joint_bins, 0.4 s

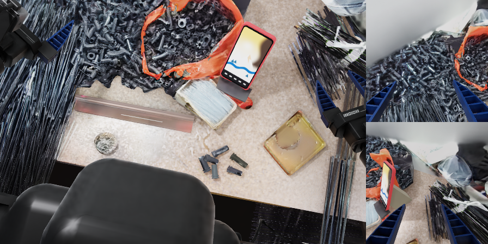R joints 16 -47 -31 -122 88 -55 56, 394 -325 190, 77 46 -43, 49 -87 -5, 66. L joints 9 51 26 -139 -115 -55 -77, 415 263 246, 83 -39 -41, -50 -84 -20, 102. Camera 122 -65 1032, 15 3 -99, 20 -98 0

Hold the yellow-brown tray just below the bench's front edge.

121 117 138 165 102 99 87 109 147 120 120 126 149 158 193 255
